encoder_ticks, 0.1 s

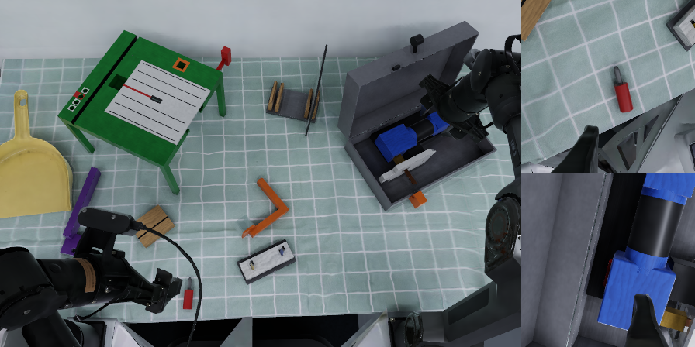R joints -10 102 -81 1 61 40, 389 -364 150, 20 -3 -98, -75 -65 -14, 48. L joints -51 45 -40 -7 66 -34, 91 154 202, 16 -38 -91, -30 -90 32, 99. Camera 0 2 847, 37 -3 -93, -1 -100 3
1932,3207,1129,2056,2740,2506,48,1473,2560,1590,1965,2799,1663,99

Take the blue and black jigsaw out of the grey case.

1975,3310,1097,1956,2718,2749,48,1473,2560,1590,1965,2799,1663,99
